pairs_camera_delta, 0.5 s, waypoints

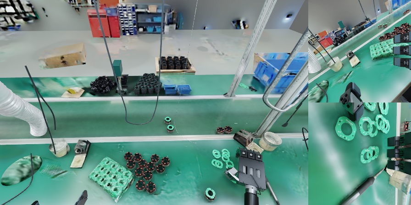R 436 359 792, 11 64 76, -86 45 -25, 97, tips -115 -48 141, -146 -156 135, -122 -179 135, -95 -196 128. L -408 394 577, -30 -32 90, 95 -18 25, 114, tips -111 41 144, -161 174 130, -136 197 130, -109 215 122. Base. Camera 816, 0 -75 -66

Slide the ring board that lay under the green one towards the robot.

R: position x=+4 y=+4 z=-5 grip=-1 thumb thumb_x=+0 thumb_y=+0 thumb_z=+0 index index_x=+0 index_y=+0 index_z=+0 middle middle_x=+0 middle_y=+0 middle_z=+0 ring ring_x=+0 ring_y=-1 ring_z=+0 | L: position x=+0 y=+0 z=+0 thumb thumb_x=+0 thumb_y=+0 thumb_z=+0 index index_x=+0 index_y=+0 index_z=+0 middle middle_x=+1 middle_y=-1 middle_z=+0 ring ring_x=+0 ring_y=+0 ring_z=+0 | base forward=+0 left=+0 turn_left=+0.0
